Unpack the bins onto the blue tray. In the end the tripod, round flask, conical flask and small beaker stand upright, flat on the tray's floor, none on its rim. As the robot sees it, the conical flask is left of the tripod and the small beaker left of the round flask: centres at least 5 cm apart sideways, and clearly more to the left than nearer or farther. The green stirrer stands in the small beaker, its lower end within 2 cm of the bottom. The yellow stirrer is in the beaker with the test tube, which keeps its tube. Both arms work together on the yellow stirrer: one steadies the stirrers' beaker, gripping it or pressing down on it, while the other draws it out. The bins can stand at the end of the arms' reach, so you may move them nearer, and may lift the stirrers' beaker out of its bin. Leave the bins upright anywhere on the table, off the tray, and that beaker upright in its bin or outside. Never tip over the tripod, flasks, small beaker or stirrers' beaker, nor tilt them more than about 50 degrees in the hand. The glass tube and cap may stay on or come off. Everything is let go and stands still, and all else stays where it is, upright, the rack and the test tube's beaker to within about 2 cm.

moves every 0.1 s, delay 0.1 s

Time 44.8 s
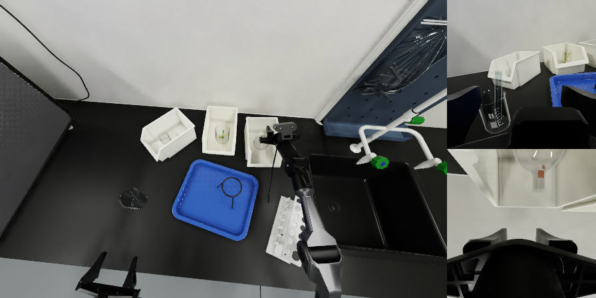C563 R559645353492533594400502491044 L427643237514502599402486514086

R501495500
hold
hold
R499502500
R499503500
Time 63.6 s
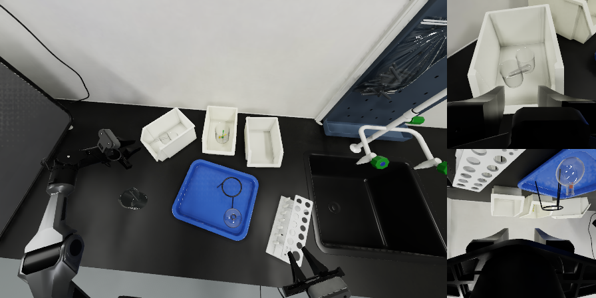C563 R557636237481540589403503478039 L415651335553558562432486572035

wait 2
L515504500496500500500
L530507499492500500500
L527506499493500500500
L531509499492500500500
L532511499491499501500
L532515501490499501500
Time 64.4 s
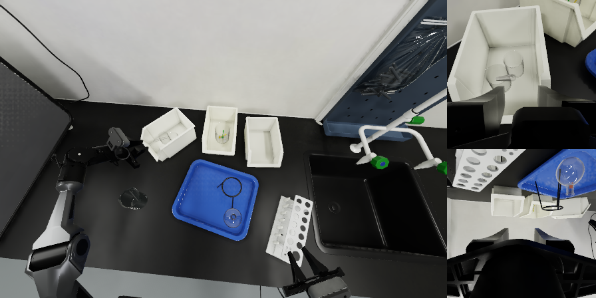C563 R557636237481540589403503478039 L425652335553563557431492572035

L533517502491499501500
L524516502493499501500
L516516503495499501500
L510516505497499501500
L507515505
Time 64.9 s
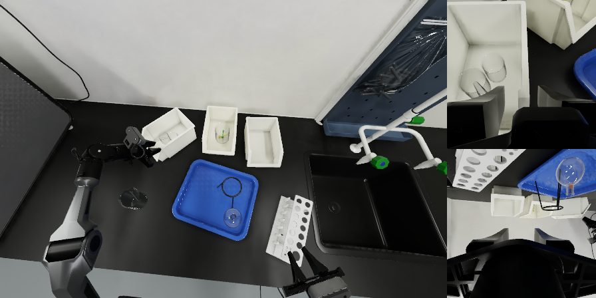C563 R557636237481540589403503478039 L435657335553567551432499573035

L505514506
L504512506
L503510507
L502507506
L502507505
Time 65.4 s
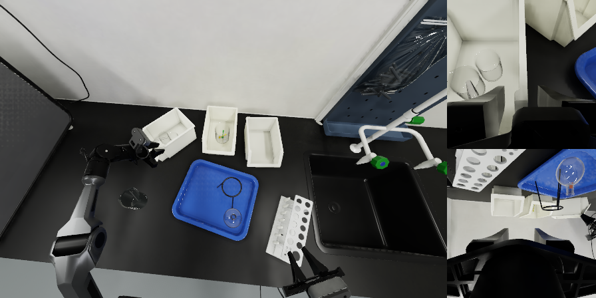C563 R557636237481540589403503478039 L437662336554568550432500573035

L502508506
L503509506
L503507505
L502504504
L501502503
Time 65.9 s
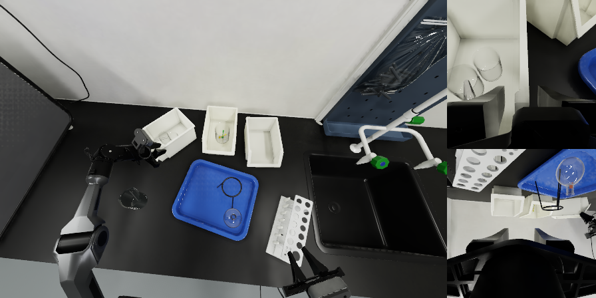C563 R557636237481540589403503478039 L438664337553568550432500573035

L500501503
L500501503501499502465
L500501502500499501465
L500501501500500501481
L499501501500500501487
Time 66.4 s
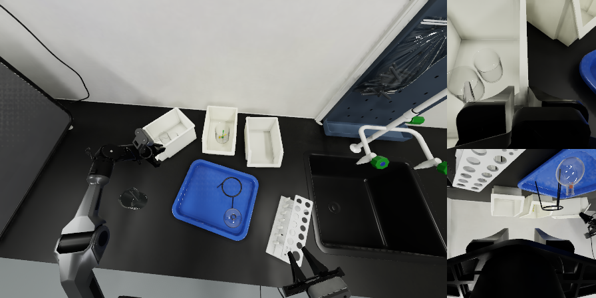C563 R557636237481540589403503478039 L438664338553568551431499573014

L499501501500500501487
L499501500500500501487
hold
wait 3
L500498498500499500490
L502494497500497500490
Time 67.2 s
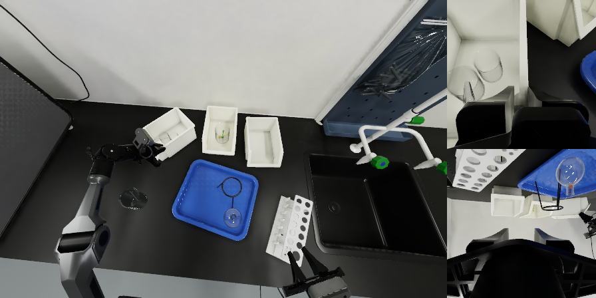C563 R557636237481540589403503478039 L438664338553568551431499573014

L504494492500493500490
L506493487500490499490
L507493482500486499490
L509494480501483498490
L510493480501481498490
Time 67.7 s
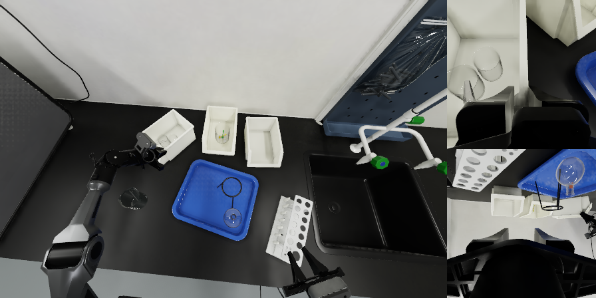C563 R557636237481540589403503478039 L440664332544570557422499563014

L510494481502481498490
L509493482502480497490
L507494483502480497490
L506494485502479498490
L505494486502479498490
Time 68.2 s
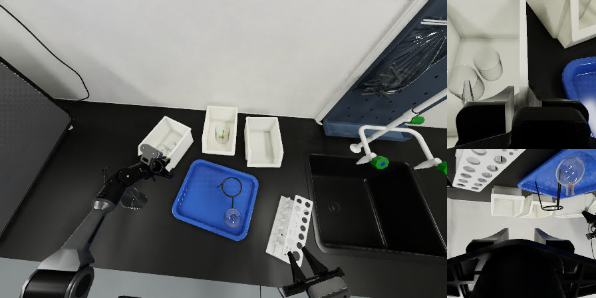C563 R557636237481540589403503478039 L445664323530569565409500542014

L504495488502479498490
L502495491503481498490
L501495495504485499490
L500497497504488499490
L500498499504490499490
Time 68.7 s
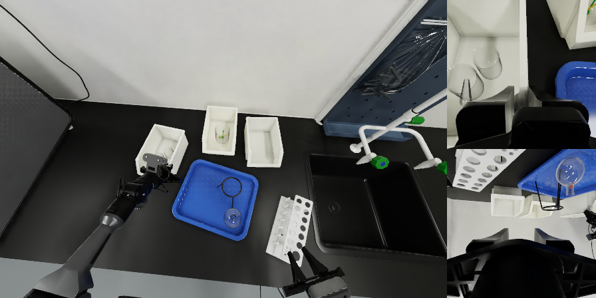C563 R557636237481540589403503478039 L447663317514570570402500520014

L500499500504491499490
L501499501504493499490
L502501502504494499490
L502503502503495499490
L502503503503497499490
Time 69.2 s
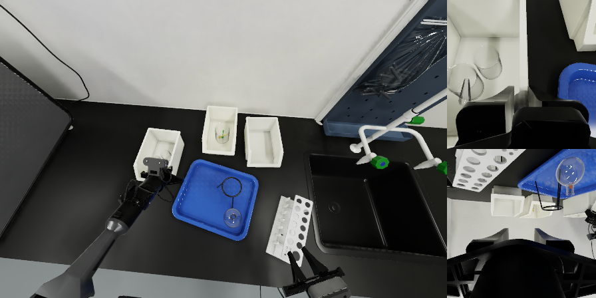C563 R557636237481540589403503478039 L447664315506569572400499510014

L502502504503498499490
L502502504502499498490
L502502504
L502502504502500499521
L502502504502500499521
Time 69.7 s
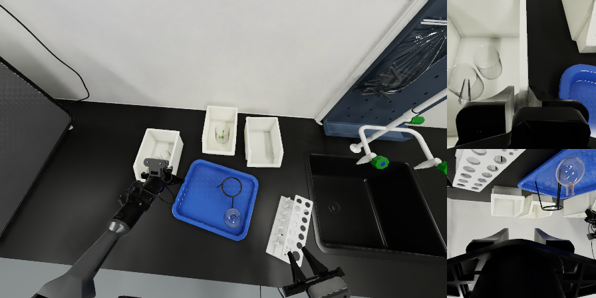C563 R557636237481540589403503478039 L447664316505569572400500508018

L501501503502500499515
L500503502501502502500
L500503501500502503500
L499502500500502502500
hold
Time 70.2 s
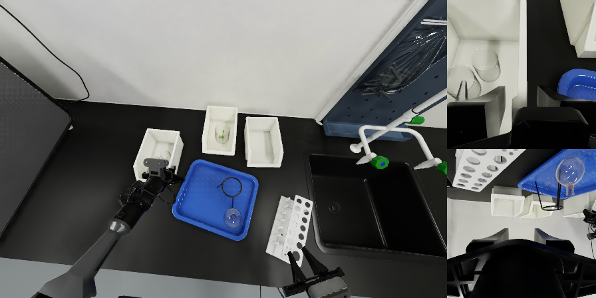C563 R557636237481540589403503478039 L447664316506567574400502507033

hold
hold
hold
hold
L499492495
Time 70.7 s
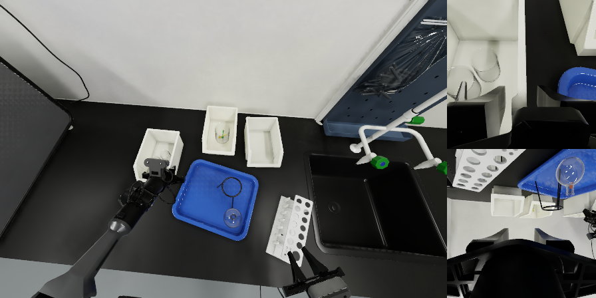C563 R557636237481540589403503478039 L447664316506567574400501508033

L499485489
L492473483498502505500
L485466479497504509500
L474469484494507514500
L466472491494508516500
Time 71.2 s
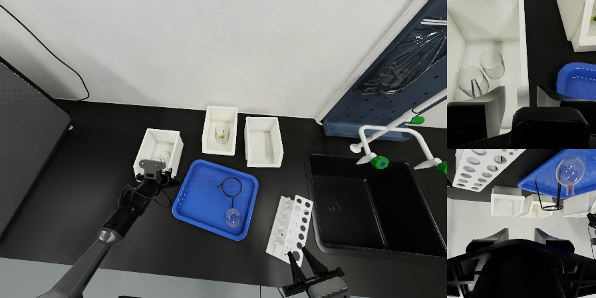C563 R557636237481540589403503478039 L444655310505570572401493513033

L471481496495506512500
L469486499494508512513
L465486501492510513513
L473490501494508510507
L471494502493510510512
